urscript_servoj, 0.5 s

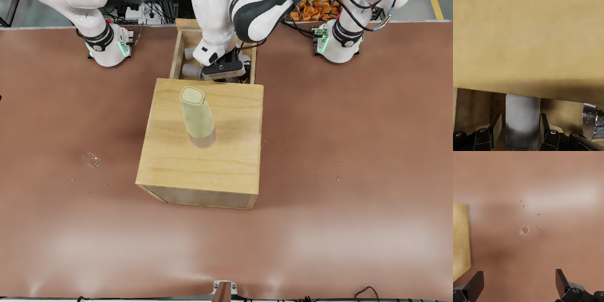R joints -6 -5 2 -93 3 89 1, 527 -548 501, 5 3 -100, -9 -100 -4, 89. L joints -34 14 -30 -109 23 113 -73, 323 48 234, 17 21 -96, -3 -98 -21, 52. Camera 854 37 1046, -34 -2 -94, 0 100 -2
servoj([-0.1048, -0.0946, 0.0263, -1.6152, 0.0482, 1.5530, 0.0250]) # right
rq_move(0) # right
servoj([-0.5998, 0.2514, -0.5278, -1.9012, 0.4008, 1.9648, -1.2785]) # left
rq_move(105) # left

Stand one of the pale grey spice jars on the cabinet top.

servoj([-0.5827, 0.2335, -0.5232, -1.9507, 0.4082, 2.0277, -1.2805]) # left
rq_move(218) # left
